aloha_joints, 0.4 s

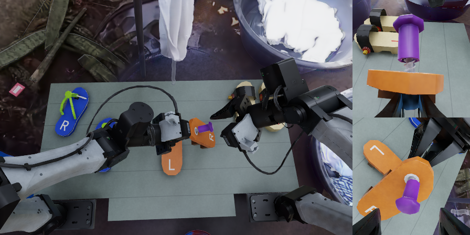R joints 22 76 58 -52 -42 -107, 214 -130 322, -1 71 -70, 70 51 51, 55. L joints -51 96 41 23 27 17, 212 -47 257, 13 -88 -46, -99 -13 -2, 17. Camera 55 3 883, 31 -3 -95, -3 -100 2
[-0.886, 1.672, 0.721, 0.409, 0.473, 0.295, 0.17, 0.379, 1.329, 1.005, -0.906, -0.732, -1.864, 0.56]

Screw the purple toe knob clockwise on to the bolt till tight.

[-0.918, 1.689, 0.662, 0.483, 0.445, 0.312, 0.00, 0.367, 1.295, 0.947, -0.893, -0.757, -1.873, 0.56]
